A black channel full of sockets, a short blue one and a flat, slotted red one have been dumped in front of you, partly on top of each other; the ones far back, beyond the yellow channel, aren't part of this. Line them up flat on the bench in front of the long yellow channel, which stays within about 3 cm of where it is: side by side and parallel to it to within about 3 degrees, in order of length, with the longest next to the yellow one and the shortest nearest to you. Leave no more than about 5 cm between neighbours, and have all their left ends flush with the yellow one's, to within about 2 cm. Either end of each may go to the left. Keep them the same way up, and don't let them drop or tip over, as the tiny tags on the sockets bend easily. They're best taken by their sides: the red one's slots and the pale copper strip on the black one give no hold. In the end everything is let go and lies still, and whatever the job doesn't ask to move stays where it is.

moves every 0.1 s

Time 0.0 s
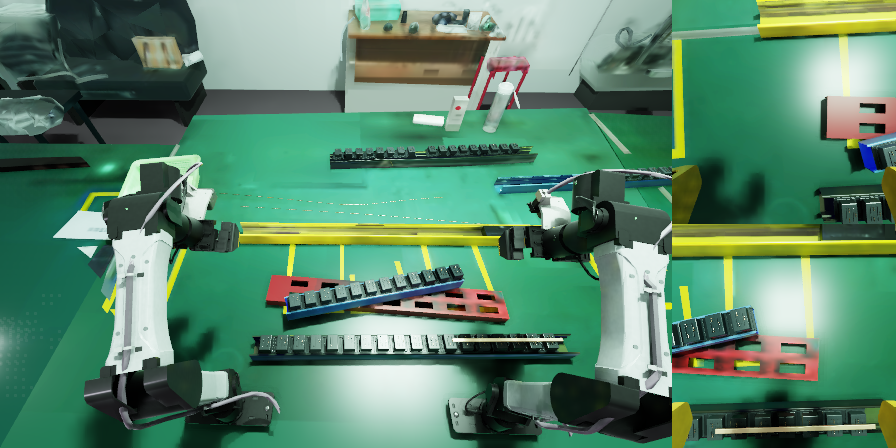C550 R607640351499591542600502498094 L431638359507589545599497490094

R499500495501494498486 L507500495501505501486
R498500491501487496486 L513499490501510502486
R492506484500474495493 L530505481500522502493
R486511478499464495500 L544508474500531503500
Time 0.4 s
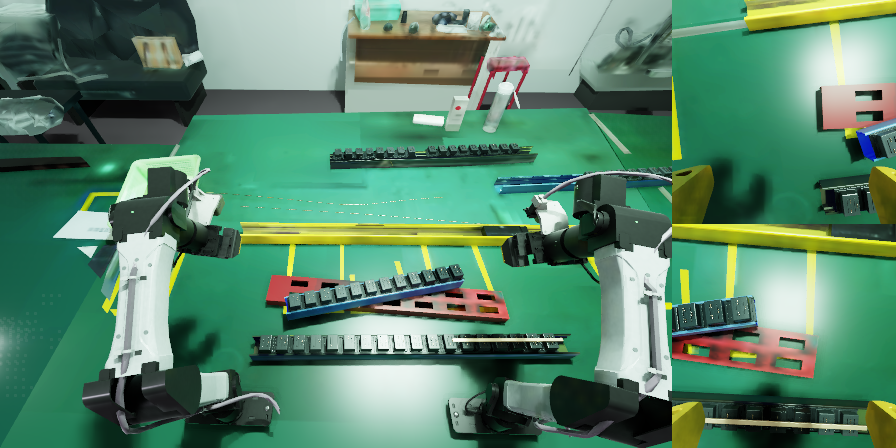C550 R607643348497592539599499511081 L436641356510590541598498479081

R480520474498454495500 L560517467498540502500
R476526473498448496500 L567524465497545502500
R473532472499444496500 L570531463496547502500
R471534472499443497500 L570534462497547503500
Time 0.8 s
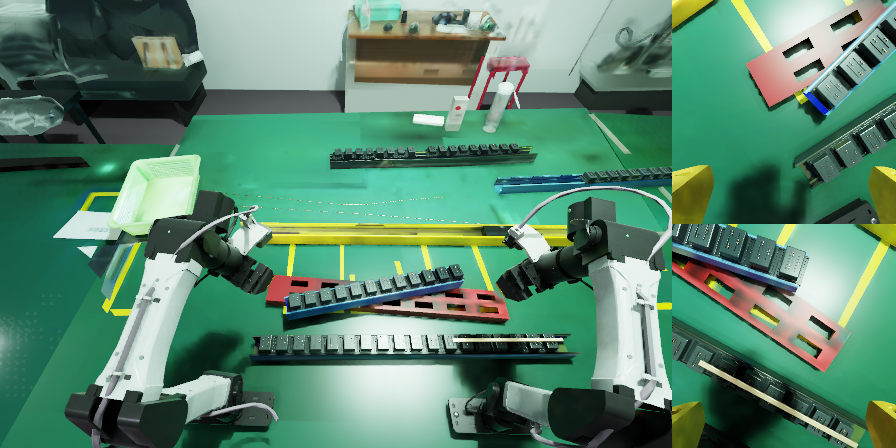C550 R600653339483595527583499555081 L458652343524594526577498436081

R473536471500444496500 L570537465497547504500
R475536472501445496500 L569539465497547504500
R475537471501446495500 L567539465497546505500
R476537472502447495500 L565540465498545506500
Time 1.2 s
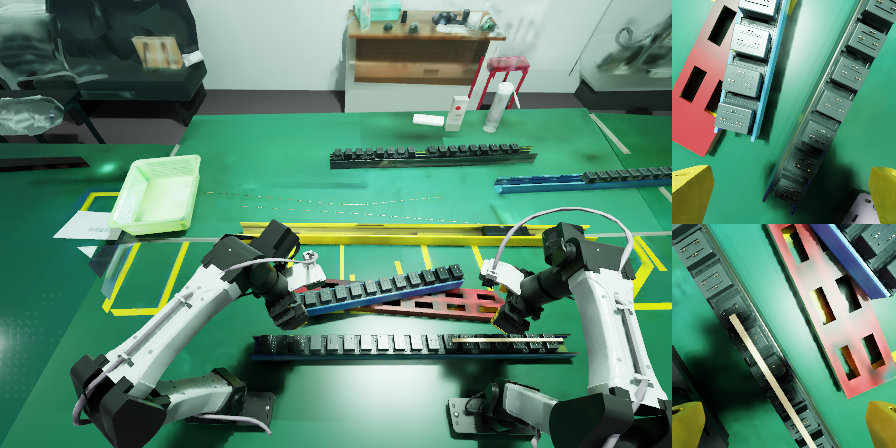C550 R593667329476597510544501590081 L482666329528596507533497406081

R479538475502453495500 L556540470499539506500
R484538478502459495500 L546540475500532505500
R490539484502471495500 L529539484500521503500
R494538489502480496500 L517539490500513502500
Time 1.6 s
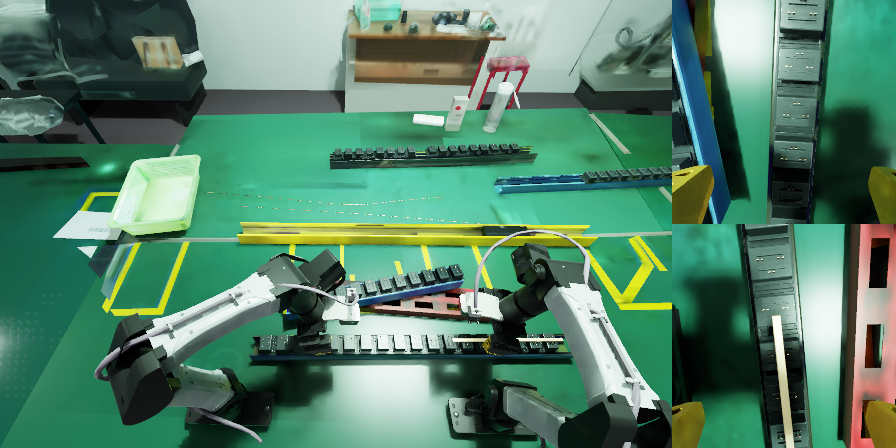C550 R587681323477597502507500600081 L496680321524597497501496400081

R498534495500489497500 L507533495500506501500
R499530498498495498500 L504528497500504501500
R500522500498497499500 L503519499
R500515500498498499500 L503513499
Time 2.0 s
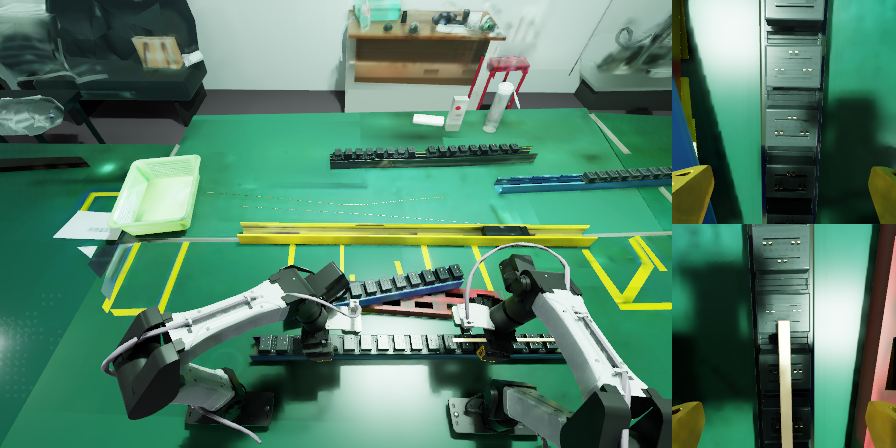C550 R586690323478598499502501600081 L497689320523597496499496400080

R500508500 L503506499
R500504500 L503502499
R499503499 L503501500
R499502500 L503501500
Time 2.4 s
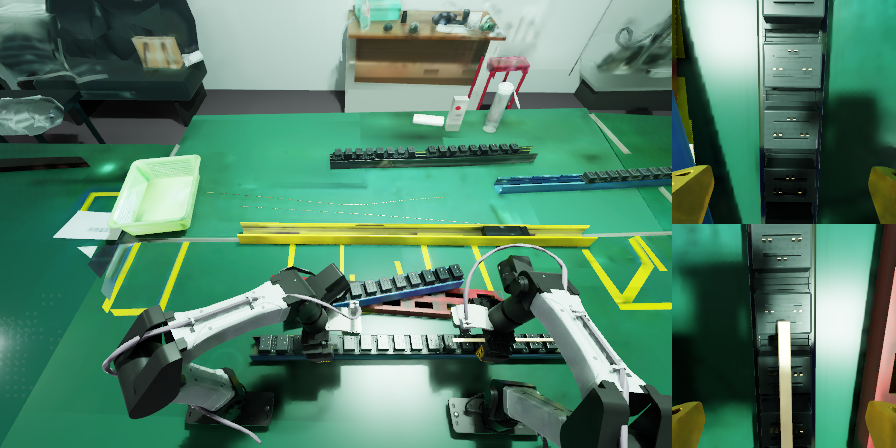C550 R586691323478598499502502600081 L497690320522597496499496400080

L503501500
L503501500
L502500499
hold
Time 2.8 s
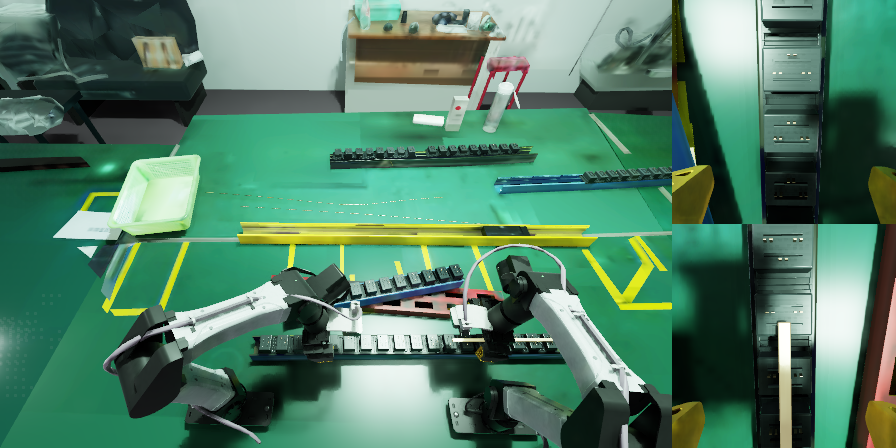C550 R586691323479598499501501600081 L497690320523597496497496400080

hold
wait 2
R500508500 L501507500
R500515500 L500515500
R500529498 L499530499
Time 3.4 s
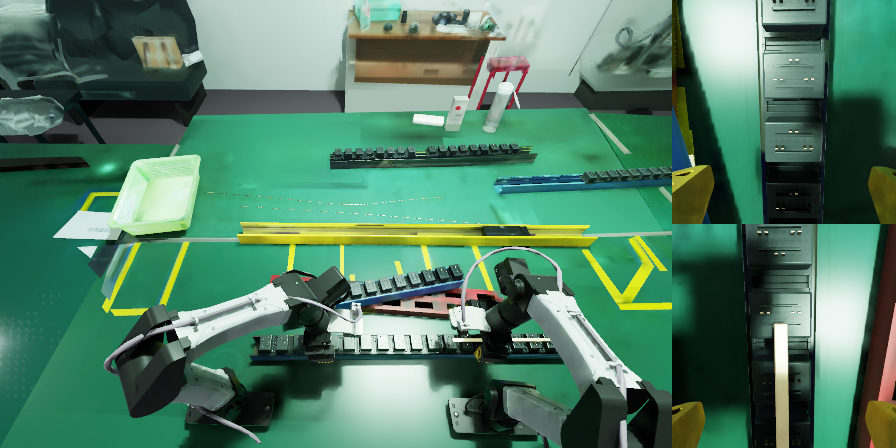C550 R586695324479598500501500600081 L498693321524597497497498400080

R500539498 L498541499
R500541496 L497542498
R500536495 L495538497
R500524496 L497526498
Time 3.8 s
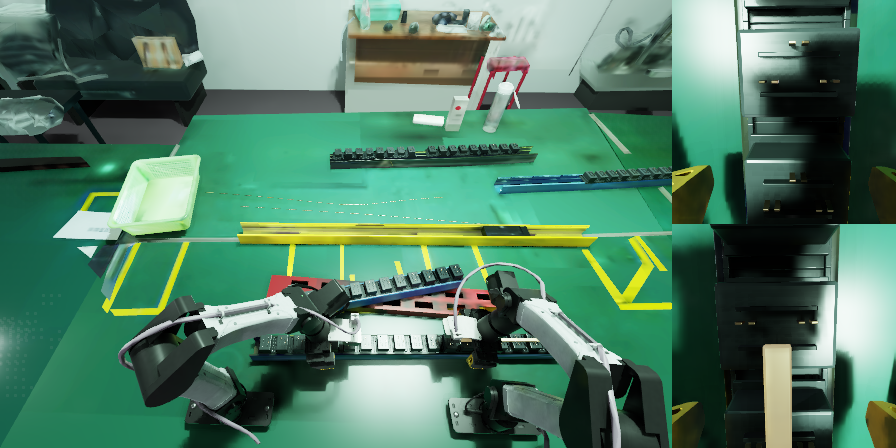C550 R586709323479598499501501600081 L498706321524597496497497400080

R501516497 L498517498
R501507499499500500460 L499508499500499500460
R501503499500500500460 L500503500500499500460
R501501500500500500460 L499501500500499500460
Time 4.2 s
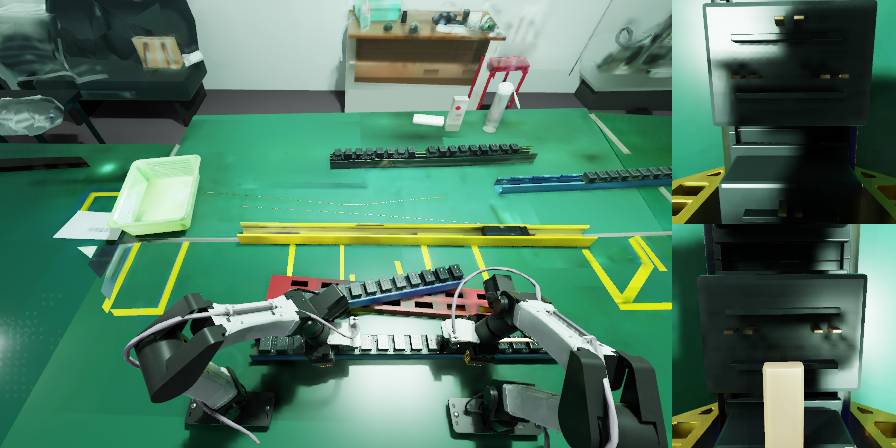C550 R586711323479598499501502600052 L497710320523597496496496400053

R501501499500500500460 L499501501500499500460
R501487499500500500460 L499488501500499500460
R500474499500500500460 L499474501500499500460
R501463501 L501464502
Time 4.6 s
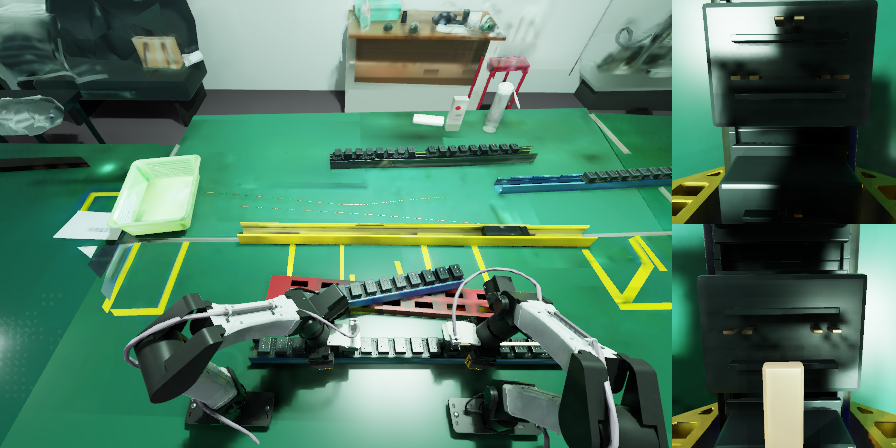C550 R586710319479598493502507600052 L497708317523597490495491401053

R501456512506499500490 L502456510505499499490
R501464519509498500490 L503465515508498499490
R501476518508498500490 L502475514508499499490
R501483515507499500490 L502483512506499499490
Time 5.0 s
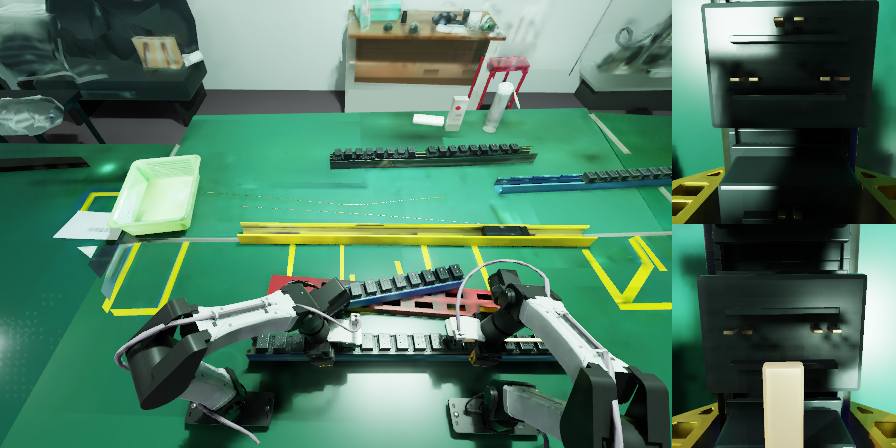C550 R586704320479598494502507600052 L497702317522597491496492400053

R500485513506499500490 L502484511506499498490
R500485513506499500490 L502484511506499498490
R500485513506499500490 L502484511505499499490
R500487511506499501490 L502486510505499499490
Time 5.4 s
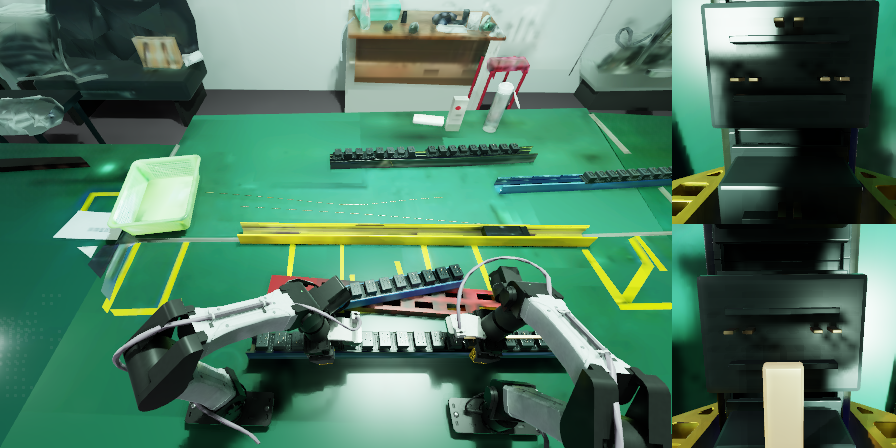C550 R586701321479598496501504600052 L497700319522597493496494400053

R500492508505499501490 L502490507504500498490
R500495504 L502495504
R499498501 L501497501
L501498500
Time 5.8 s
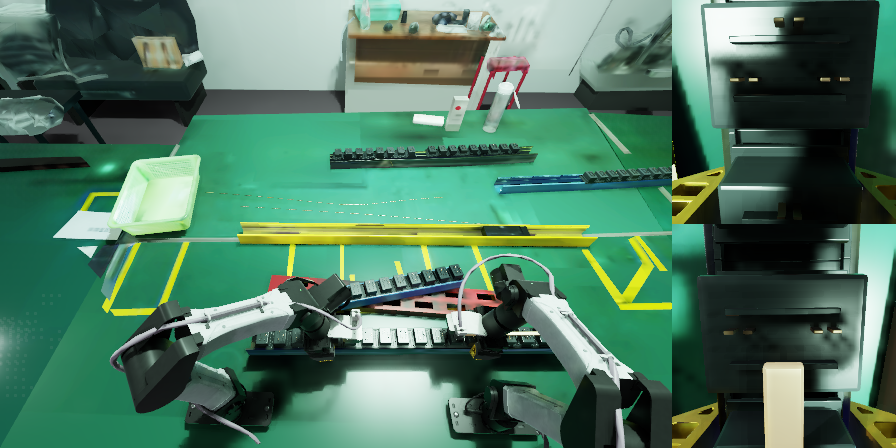C550 R586700323480598499501502600052 L498698320522597496496497400053

L501498500
hold
hold
R499488500 L500487500
R500477500 L501476500
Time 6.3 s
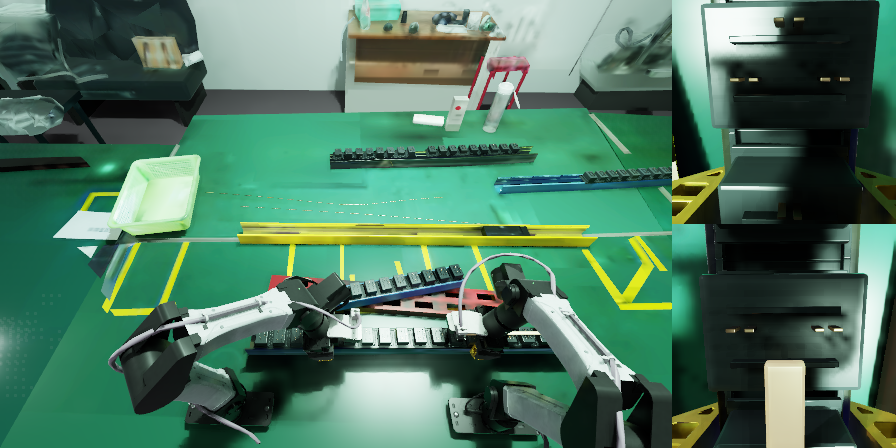C550 R586698322479598498501502600052 L497696320522597495496496400053

R500455502501500500490 L502453502
R501440503 L502439503
R498441511502501499490 L501440511503503498490
R495450519502502499490 L499449518504504498490
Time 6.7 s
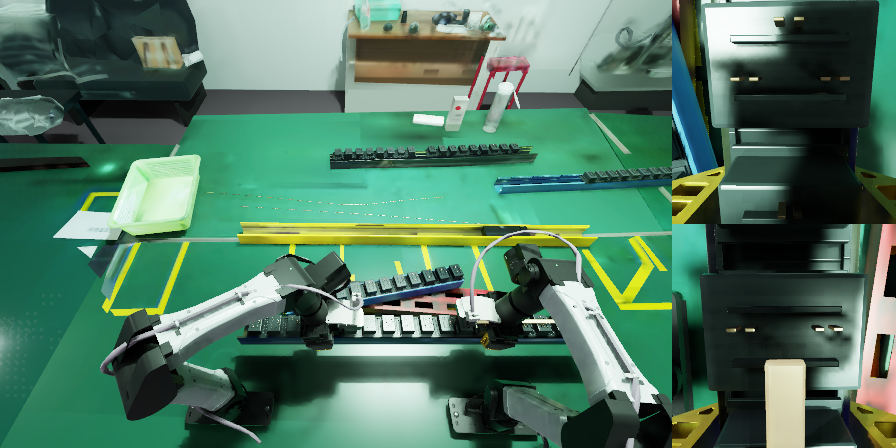C550 R585678323479598499501501600052 L497676321523597496496497400053

R489471533 L491470532503505499490
R485487543498503500490 L488484542502507500490
R480500557497504499490 L481499559500508501490
R475504568497504499490 L477504571500508501490
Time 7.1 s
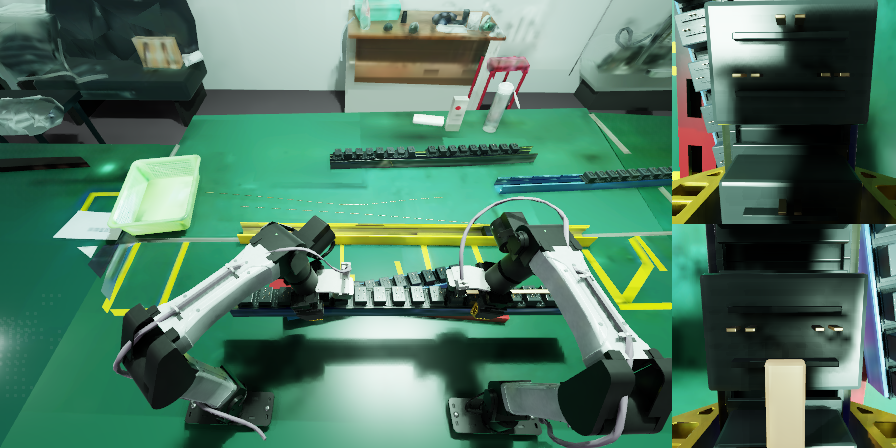C550 R580671339478598500500500600052 L491669336524597497497498400053

R472505576497504499490 L473505580501508501490
R471505578497503499490 L473506583500507501490
R470506578498503498490 L472507585500507501490
R470506579499503498490 L472508585501507500490
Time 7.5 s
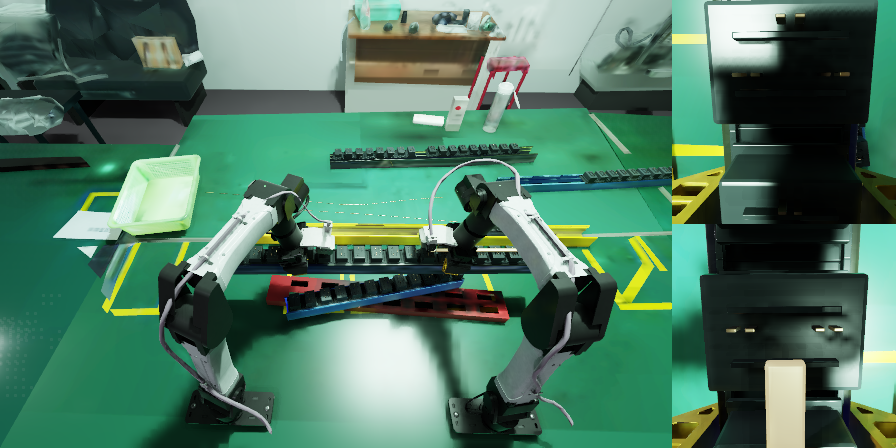C550 R569671368477597500500501600052 L481668365523597497497497400053

R472510574499503498490 L474513581500506500490
R473515571499503498490 L476519577500505500490
R480536556499502497490 L483540562500504499490
R484556543499502497490 L487560548499503499490
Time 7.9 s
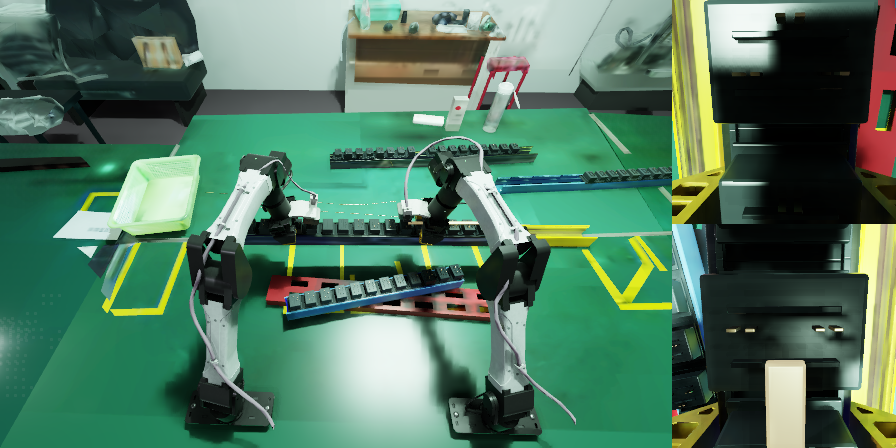C550 R561677391477597501501500600052 L472674389523597497496498400053

R493564521498502497490 L495569526497502499490
R498565508497502497490 L500570513497502499490
R501553494495501497490 L504558499495501499490
R502540489494501497490 L505546494494501499490
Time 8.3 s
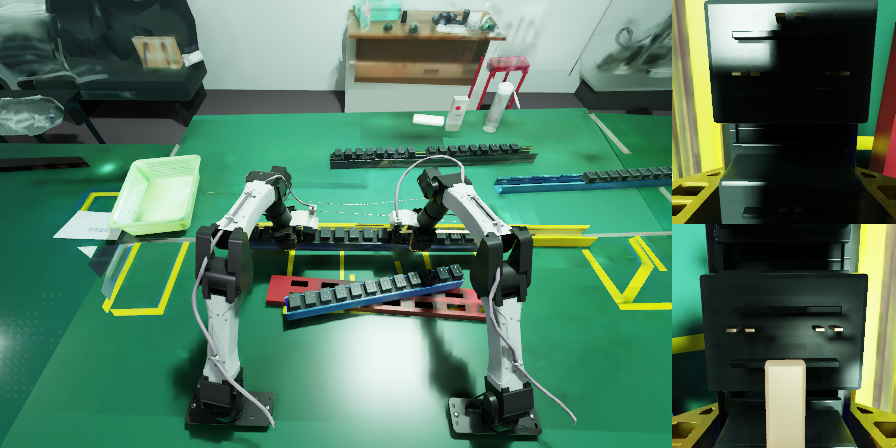C550 R559695397476597501501499600052 L470691394522598498496499400053

R503523491495501496490 L505530495496501499490
R503515492496501496490 L505521497497501499490
R503512493497501497490 L505518497497501499490
R502512493497501497490 L504517497497501499490
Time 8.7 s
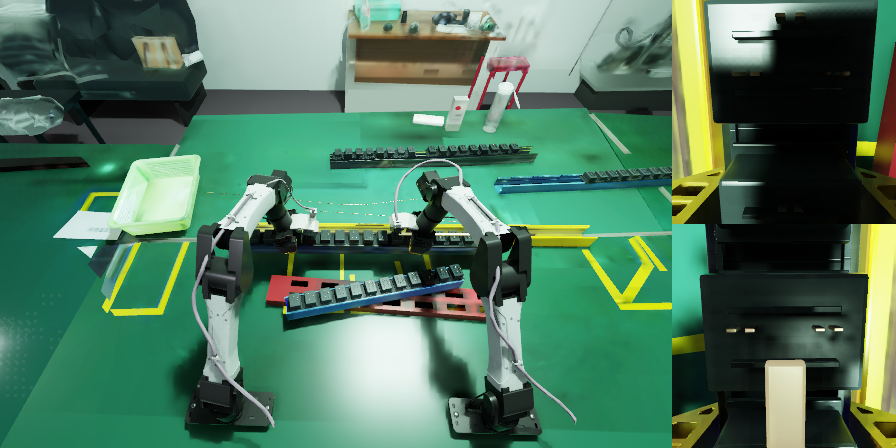C550 R559696397477597501501499600052 L470693394523597498496499400053

R502512492496501497490 L504517497497501499490
R502511493497501497490 L504516497497501499490
R502509494497501497490 L504514498497501499490
R502507495498501497490 L504510499
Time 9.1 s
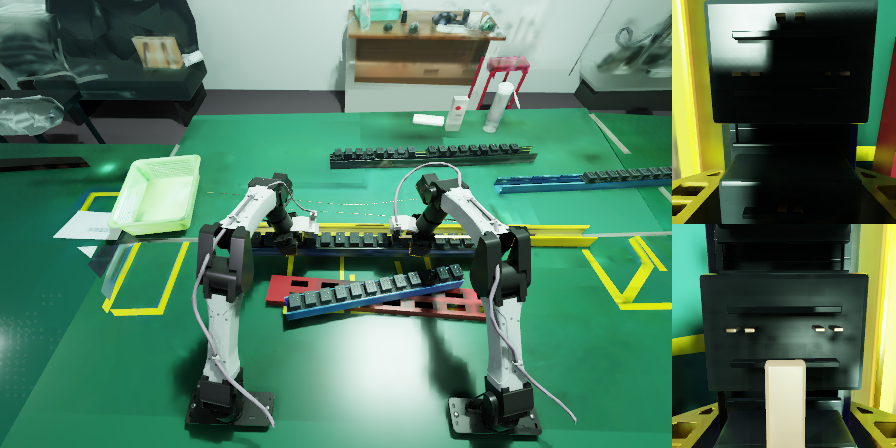C550 R559698395478597499501501600052 L471696393523597495495496400053

R501504498 L503506500
R500502499 L502503499
hold
hold
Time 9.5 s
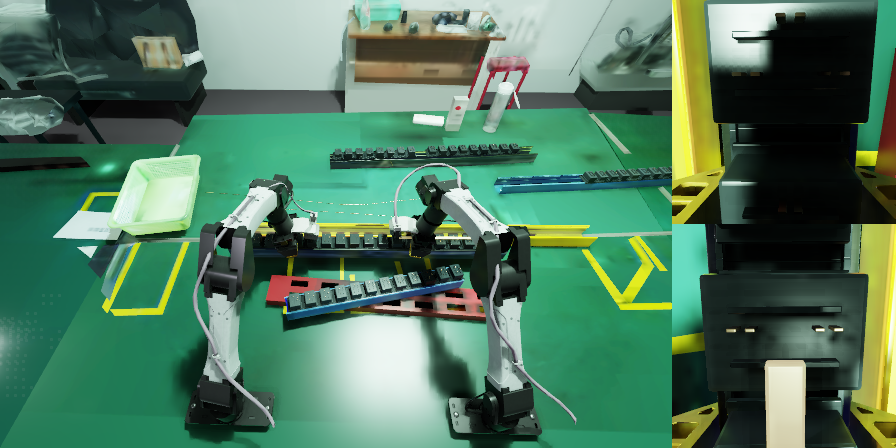C550 R560699395478598498502502600052 L471697393524597495495496400053

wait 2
R499509499 L499510500
R500518499 L499520499499500501490
R500531496498500500490 L499531497
R501537495 L499536496
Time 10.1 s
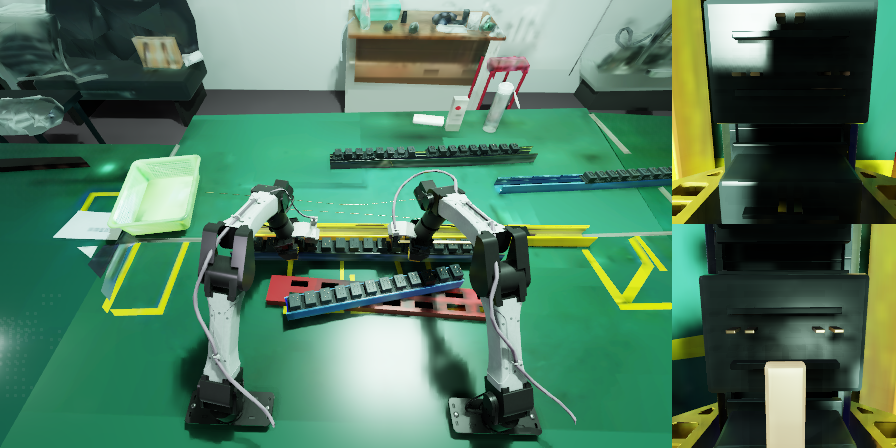C550 R560706395479598500502501600052 L471704394524597496495497400053

R501532495 L499530496
R501526494497500500490 L499523494497499501490
R501516496497500500516 L499513495498499501516
R501510498498500501517 L499507497498499501516
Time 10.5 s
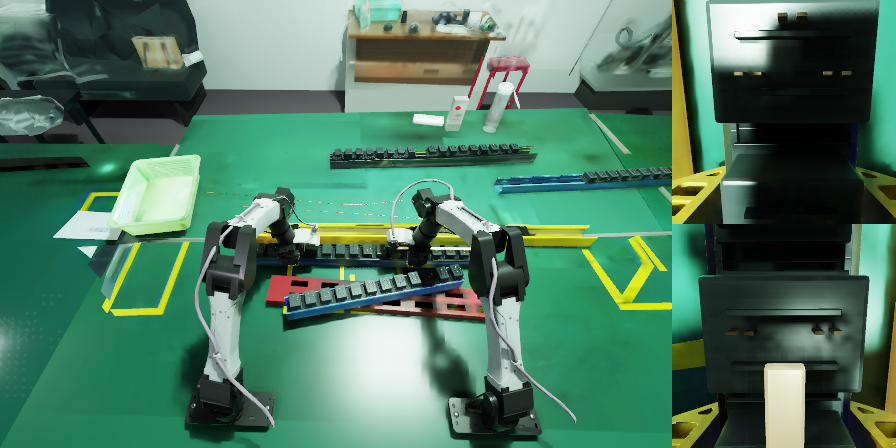C550 R560712394480598499502501600060 L471710394524597496494497400060

R500489503501500502514 L500487502502499500514
R500469509504501504500 L501467506505499500500
R501440510505502504500 L500439504505499500500
R500415510507502504500 L501413504506499499500
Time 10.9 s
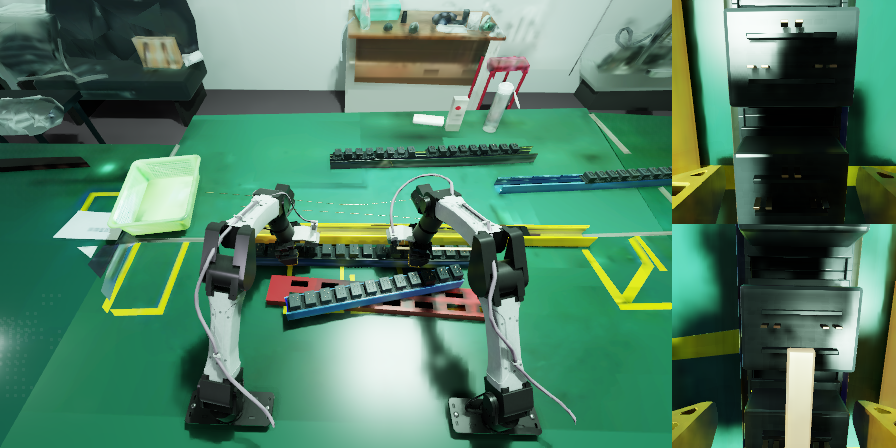C550 R560704393482598497500504600067 L470703393522597494495495400067

R501418510506502504500 L504411504506498498500
R501434510504501504500 L506424503505496498500
R512458506502501504500 L518453489501493498500
R522476505501500504500 L530473478498491498500
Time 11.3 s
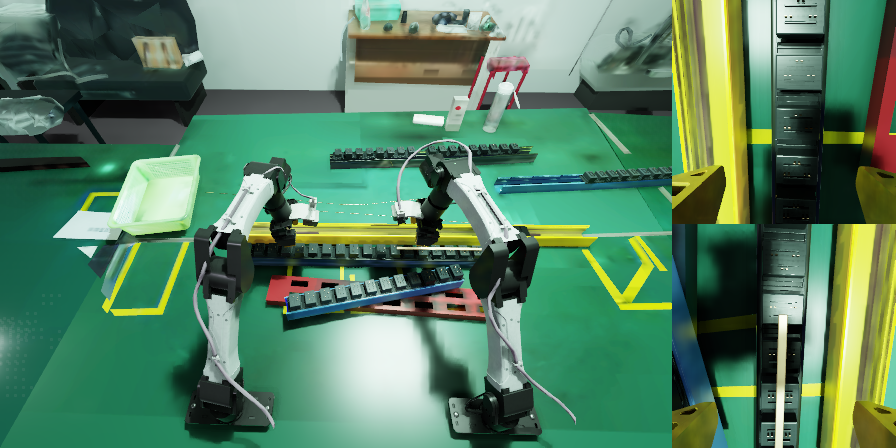C550 R560679394482598502498497600067 L472682394523597500496500400067

R537500498497500503500 L551485464496489498510
R551509497496502503500 L565490456496487498510
R550510494496503503500 L572492452497485498505
R542502495499503504500 L572493450496484498500
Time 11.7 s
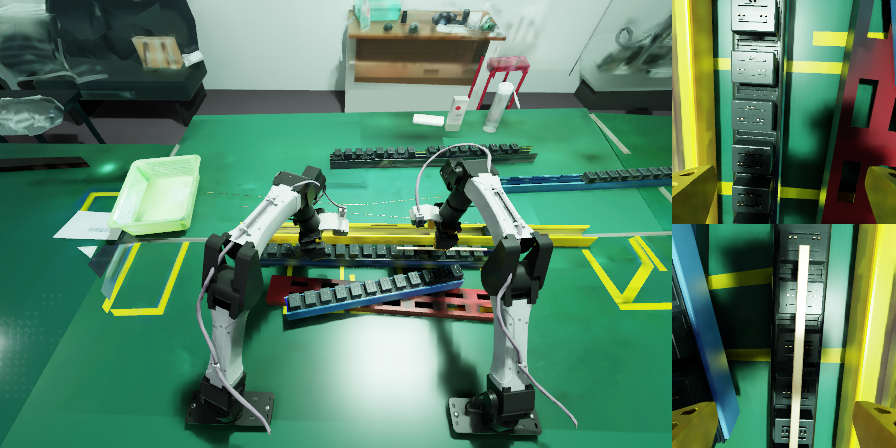C550 R574682391483598496499503600067 L495680382524597501501501400077

R524495498501503504500 L569495450495483498500
R513493500501503504500 L568497452495483499500
R507496501501503504500 L567499456495484499500
R506498501500504504500 L567500461496485499500
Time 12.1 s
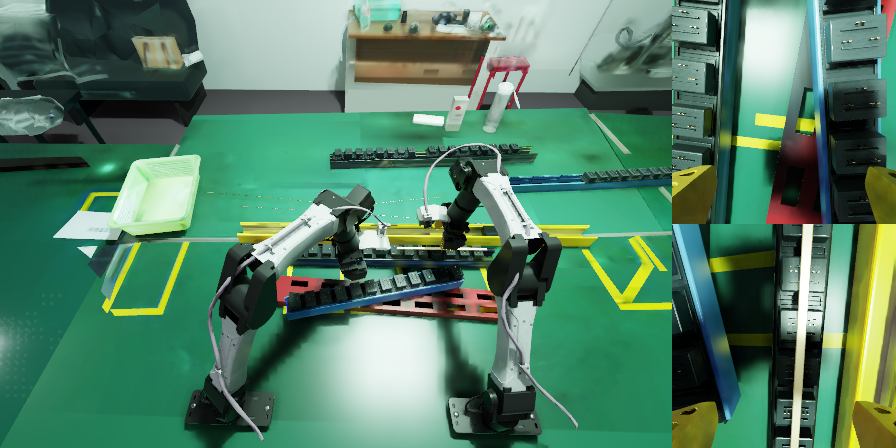C550 R578681391483598497498502600067 L519679366525597501508499400077

R506498500500504504500 L554502472498488499500
R506498500500504504500 L544507480498490500500
R506498501500504504500 L520517487496492503500
R506497501500504504500 L506522493496494505500
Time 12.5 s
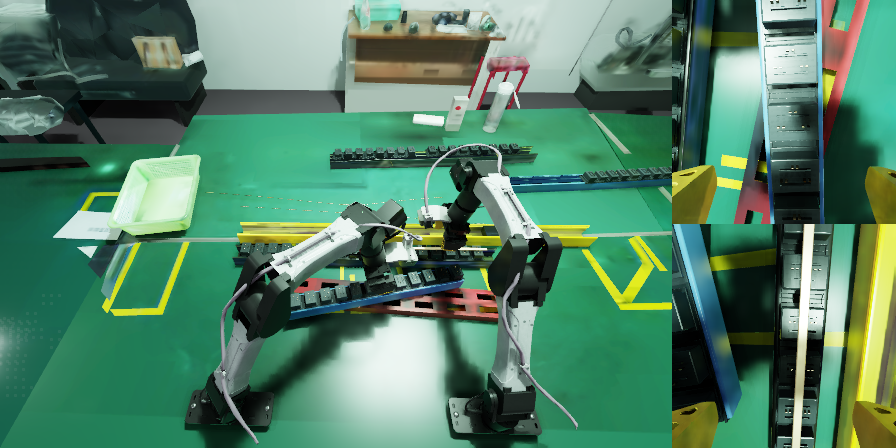C550 R578682390483598497499503600067 L533680358527596502512499401077

R504497501500504504500 L499517497497496504500
R500497501500502504500 L498515496497497504500
R497499500500501503500 L498515495496497504500
R497500500 L498515494496497504500
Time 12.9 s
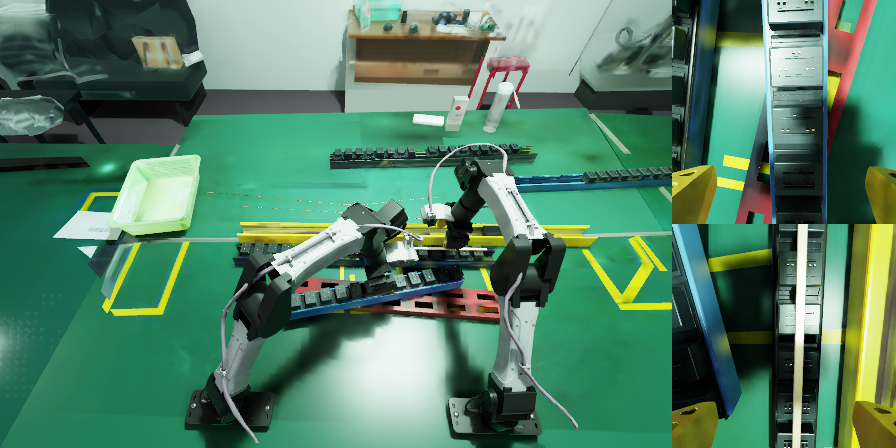C550 R579681391480598498501502600067 L533680359526596503513500401077

L498515494496497504500
L498515494496498504500
L498514495496498503500
L498510496497499502500
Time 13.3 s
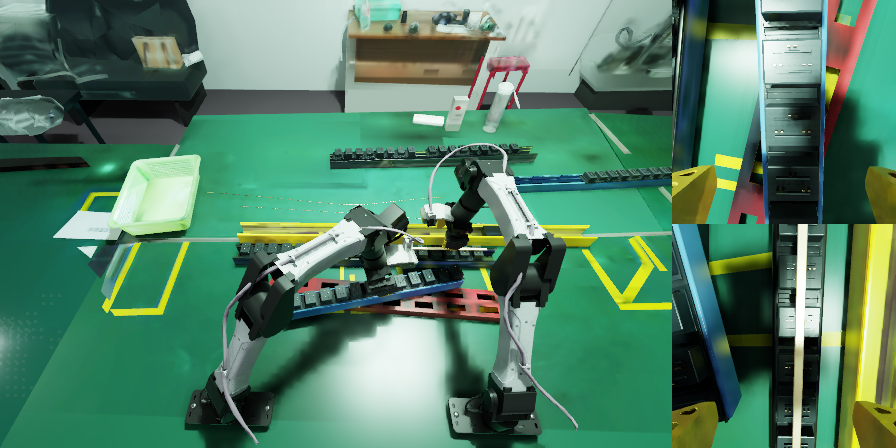C550 R579681391479598498501502600067 L533683358524597501515498401077

L499504498
hold
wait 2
L500502499
L500505499501500498500
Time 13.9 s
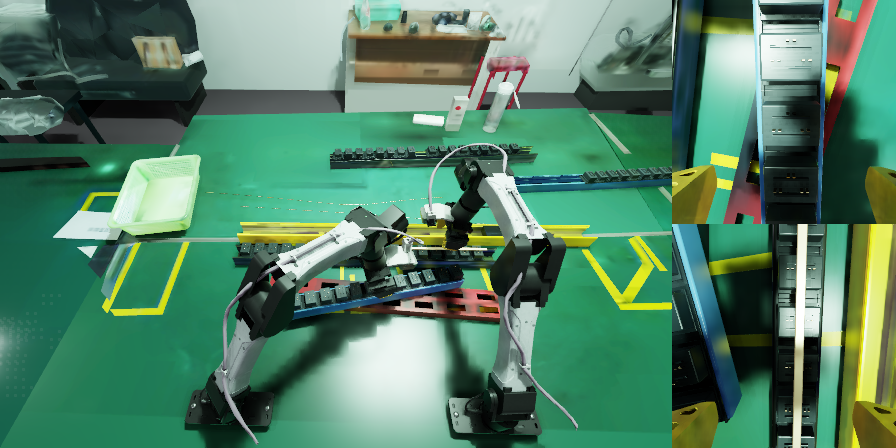C550 R579681391479598498501502600067 L532685358523597501516497401077

L500523499
L500535499
L499534498500500500500
L500530498
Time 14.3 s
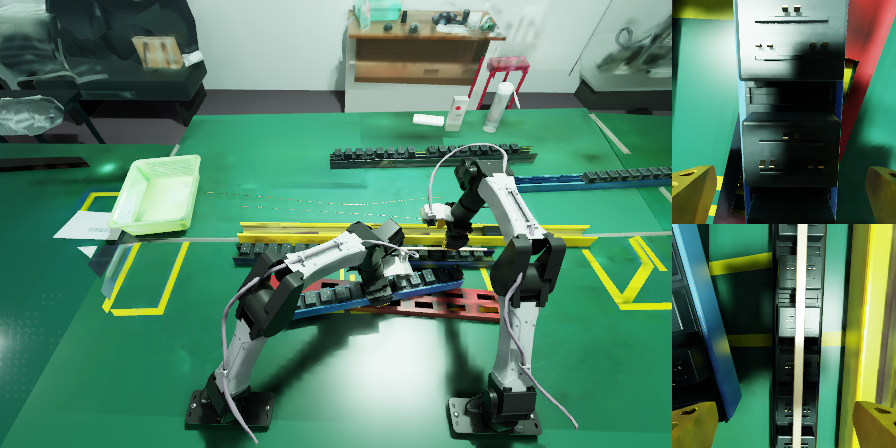C550 R579681391479598498501502600067 L532697357523597501516497401077

L501522500
L500518499
L499510500499500500460
L501504501500500499460
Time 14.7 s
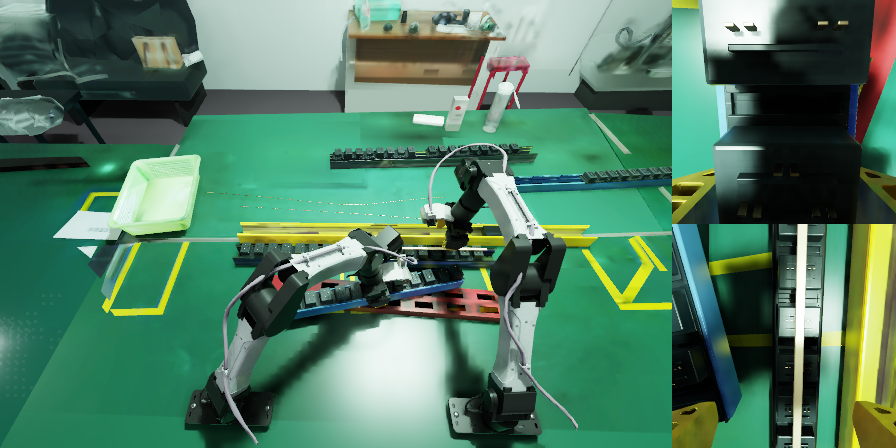C550 R579681391479598498501502600067 L532702357523597501516497401055

L501502501500500499460
L501502500500500499460
L504475503502501496460
L507448506505501493460
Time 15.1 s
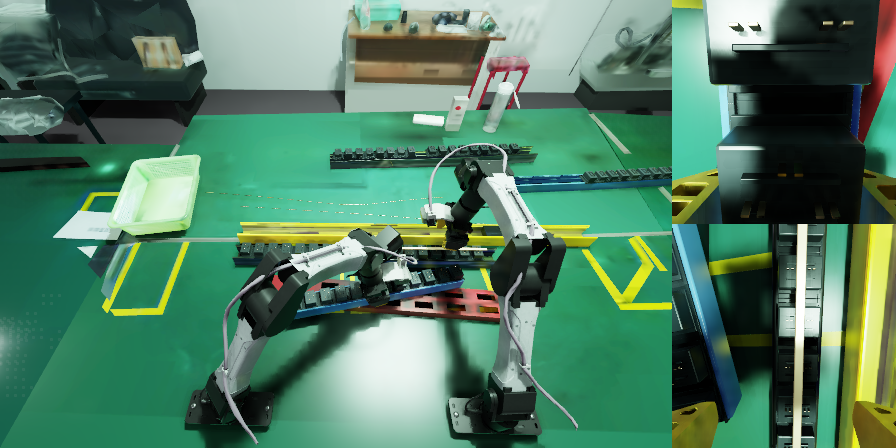C550 R579681391479598498501502600067 L532701357522598500516496401053

L506439506505501493490
L506432508507501492490
L498444504508503491490
L487456499509506491490
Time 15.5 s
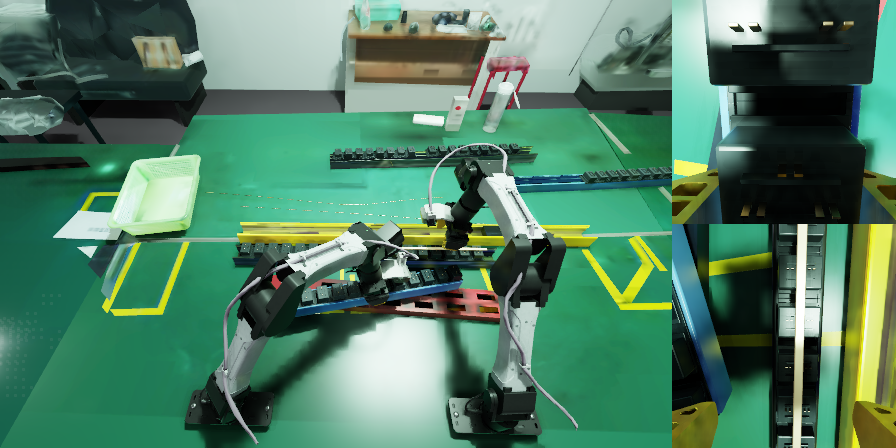C550 R579681391479598498501502600067 L529697354518598497516494402053

L466461488509508491490
L451461481509510492490
R497501497500502500527 L439460480509511491490
R494502494500503500527 L436461480510512490490
